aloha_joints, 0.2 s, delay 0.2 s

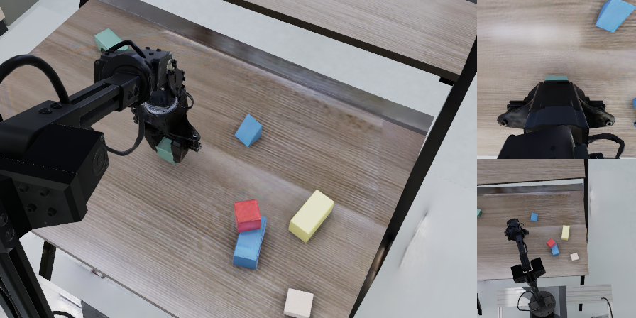R joints 17 13 21 0 55 16, 299 98 45, 1 1 -100, 1 -100 -1, 30. Camera 25 -164 592, 47 26 -85, 49 -87 0
[0.294, 0.230, 0.372, 0.007, 0.955, 0.274, 0.54]

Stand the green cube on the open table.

[0.303, 0.266, 0.395, 0.004, 0.914, 0.285, 0.42]
